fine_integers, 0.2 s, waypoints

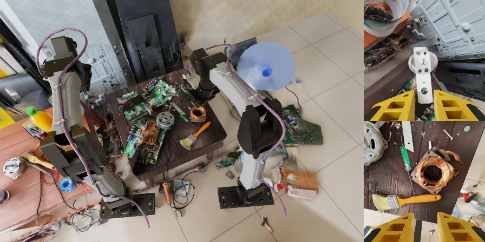R 355 -86 146, 8 11 -99, 54 -84 -5, 20. L 431 361 238, 51 27 -82, 86 -22 46, 14. Camera -97 14 843, 47 -2 -88, -8 -100 -2
35525,-8612,14580,-29369,-8511,-1621,1952,43121,36087,23820,21805,18746,8809,1450

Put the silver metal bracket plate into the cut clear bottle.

36789,-5397,12574,-29067,-10165,-1063,1905,43351,39245,23797,20435,19867,8284,0
